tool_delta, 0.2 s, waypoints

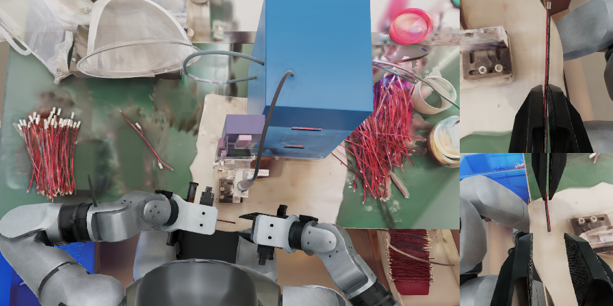R 70 778 -45, -79 60 13, 17 2 99, 24. L 1 806 -31, 60 79 -11, -17 0 -99, 2. Camera 855, 6 99 12, 100 -6 0

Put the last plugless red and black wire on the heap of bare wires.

R501498502501500498501 L500502501500500500498
